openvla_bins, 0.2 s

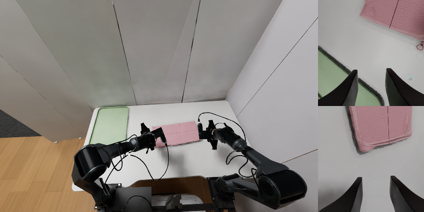R 302 178 824, 1 23 97, -4 -97 23, 33. L -75 182 832, -14 11 98, 38 92 -5, 33. Camera 911, -1 -62 -79

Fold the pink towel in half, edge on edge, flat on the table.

140 133 119 129 136 139 87 108 124 125 128 120 114 88
